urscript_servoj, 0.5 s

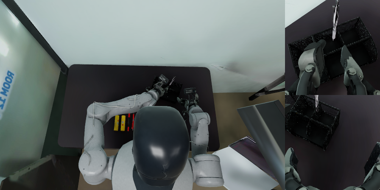R joints -90 -79 94 -126 -76 -4 64, 453 -247 196, 80 13 -59, 15 -99 -1, 121. L joints 16 -77 6 -78 15 28 -11, 543 -110 170, 67 -54 -50, -64 -77 -2, 24. Camera 29 35 1310, 36 2 -93, 3 -100 -1
servoj([-1.5643, -1.3843, 1.6365, -2.2034, -1.3208, -0.0712, 1.1143]) # right
rq_move(0) # right
servoj([0.2767, -1.3377, 0.0987, -1.3571, 0.2548, 0.4803, -0.1993]) # left
rq_move(203) # left

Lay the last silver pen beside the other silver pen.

servoj([0.3044, -1.4982, 0.0953, -1.0699, 0.3140, 0.3363, -0.0684]) # left
rq_move(201) # left
